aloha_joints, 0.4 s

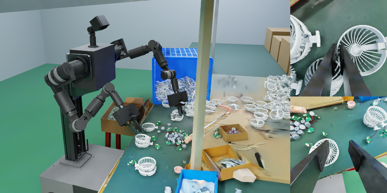R joints 121 -87 32 112 -10 -111 -116, 420 -275 118, 64 -14 -76, -21 -98 0, 37. L joints -21 85 67 -74 -145 24 -1, 555 238 35, 29 -17 -94, -51 -86 0, 6. Camera 959 -1611 856, -33 88 -34, 94 35 0
[-0.358, 1.492, 1.162, -1.289, -2.526, 0.421, -0.016, 0.07, 2.115, -1.515, 0.558, 1.957, -0.183, -1.941, -2.020, 0.43]

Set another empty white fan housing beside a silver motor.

[-0.371, 1.490, 1.159, -1.298, -2.527, 0.428, -0.017, 0.01, 2.115, -1.515, 0.558, 1.957, -0.183, -1.941, -2.020, 0.43]
